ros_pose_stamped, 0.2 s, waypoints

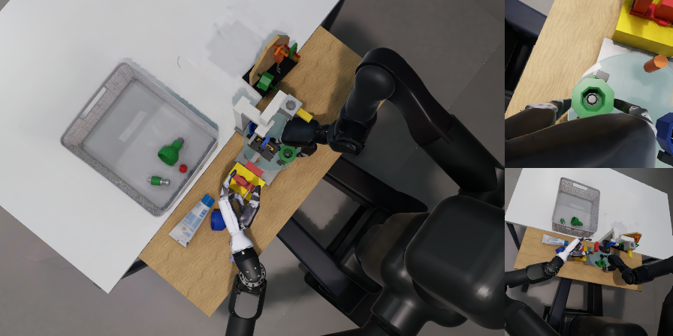R 379 -65 62, -14 48 -87, 95 30 1, 46, tips -30 90 162, -35 153 177, -32 94 110, -52 98 108, -68 101 103. L 416 78 194, 0 -100 9, 100 0 0, 58, tips -7 102 161, -6 181 165, 9 105 109, 27 109 111, 48 115 108. Camera 356 140 1351, 6 -8 -99, -81 -59 0
right_pose: {position: {x: 0.3787, y: -0.0651, z: 0.0616}, orientation: {x: -0.571, y: -0.780, z: -0.157, w: 0.204}}
right_gripper: {position: 0.0457}
right_thumb: {thumb_x: -0.0305, thumb_y: 0.0898, thumb_z: 0.1620}
right_index: {index_x: -0.0348, index_y: 0.1527, index_z: 0.1765}
right_middle: {middle_x: -0.0319, middle_y: 0.0939, middle_z: 0.1104}
right_ring: {ring_x: -0.0517, ring_y: 0.0977, ring_z: 0.1076}
right_little: {little_x: -0.0677, little_y: 0.1011, little_z: 0.1030}
left_pose: {position: {x: 0.4161, y: 0.0781, z: 0.1941}, orientation: {x: 0.478, y: 0.478, z: -0.522, w: 0.520}}
left_gripper: {position: 0.0576}
left_thumb: {thumb_x: -0.0070, thumb_y: 0.1021, thumb_z: 0.1613}
left_index: {index_x: -0.0065, index_y: 0.1806, index_z: 0.1652}
left_middle: {middle_x: 0.0091, middle_y: 0.1055, middle_z: 0.1090}
left_ring: {ring_x: 0.0273, ring_y: 0.1095, ring_z: 0.1108}
left_little: {little_x: 0.0478, little_y: 0.1152, little_z: 0.1081}

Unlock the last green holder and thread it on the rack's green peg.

right_pose: {position: {x: 0.3825, y: -0.0704, z: 0.0619}, orientation: {x: -0.509, y: -0.822, z: -0.138, w: 0.216}}
right_gripper: {position: 0.0000}
right_thumb: {thumb_x: -0.0305, thumb_y: 0.0897, thumb_z: 0.1620}
left_pose: {position: {x: 0.4161, y: 0.0781, z: 0.1940}, orientation: {x: 0.477, y: 0.478, z: -0.522, w: 0.521}}
left_gripper: {position: 0.0613}
left_thumb: {thumb_x: -0.0070, thumb_y: 0.1027, thumb_z: 0.1613}
left_index: {index_x: -0.0064, index_y: 0.1803, index_z: 0.1653}
left_little: {little_x: 0.0478, little_y: 0.1152, little_z: 0.1080}
